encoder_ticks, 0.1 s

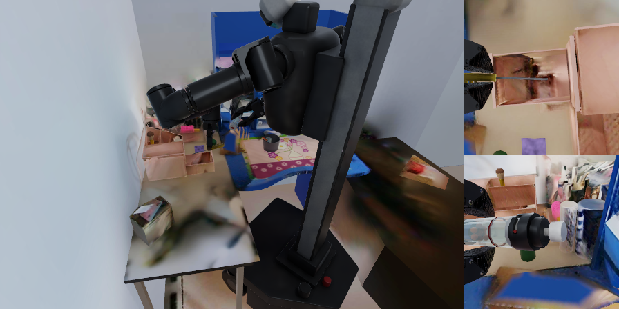R joints 23 -36 25 -137 -104 -1 -38, 337 -44 169, 63 52 -58, -43 -39 -82, 38. L joints -65 54 -97 -131 150 -40 78, 323 160 119, 5 4 -100, 73 -69 1, 10. Camera -418 845 795, 54 -61 -58, -75 -66 0
2314,1638,2334,492,866,2031,1617,38,1310,2665,946,557,3760,1598,2932,10

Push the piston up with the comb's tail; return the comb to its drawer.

2314,1638,2334,492,866,2031,1617,0,1277,2727,929,539,3749,1816,2877,0
